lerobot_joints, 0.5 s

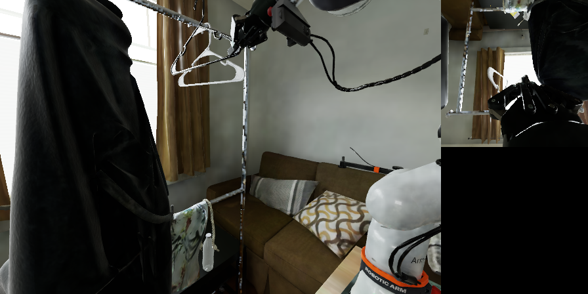R joints 0 -54 25 -123 4 131 20, 361 250 1017, 87 10 -49, -10 99 4, 7. Camera -82 613 833, 80 -58 -17, -58 -81 0
{"j1.pos": 0.1, "j2.pos": -53.7, "j3.pos": 24.5, "j4.pos": -122.7, "j5.pos": 3.8, "j6.pos": 130.9, "j7.pos": 19.6, "grip.pos": 8}

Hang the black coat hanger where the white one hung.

{"j1.pos": -1.7, "j2.pos": -51.1, "j3.pos": 25.1, "j4.pos": -120.6, "j5.pos": 2.0, "j6.pos": 132.5, "j7.pos": 18.5, "grip.pos": 0}
